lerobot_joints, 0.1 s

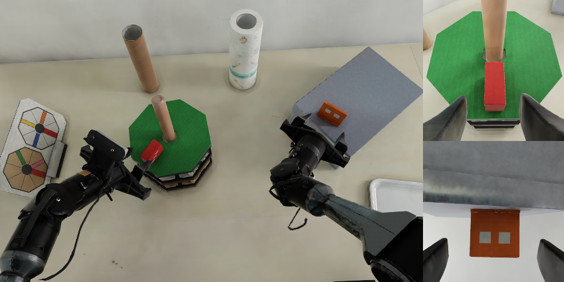R joints 39 104 -51 -83 61 -46, 389 -252 153, 70 -57 -42, 63 78 0, 81. L joints -6 71 -43 -47 32 65, 313 181 212, 59 -44 -68, -60 -80 -1, 47. Camera 70 22 865, 39 0 -92, -5 -100 -2
{"right_j1.pos": 38.7, "right_j2.pos": 104.0, "right_j3.pos": -50.9, "right_j4.pos": -82.6, "right_j5.pos": 61.3, "right_j6.pos": -45.8, "right_grip.pos": 82, "left_j1.pos": -6.5, "left_j2.pos": 70.9, "left_j3.pos": -42.7, "left_j4.pos": -46.9, "left_j5.pos": 32.4, "left_j6.pos": 64.6, "left_grip.pos": 47}

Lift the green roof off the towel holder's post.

{"right_j1.pos": 38.7, "right_j2.pos": 104.0, "right_j3.pos": -50.9, "right_j4.pos": -82.6, "right_j5.pos": 61.3, "right_j6.pos": -45.8, "right_grip.pos": 82, "left_j1.pos": -9.2, "left_j2.pos": 77.0, "left_j3.pos": -42.9, "left_j4.pos": -53.5, "left_j5.pos": 27.9, "left_j6.pos": 70.4, "left_grip.pos": 46}
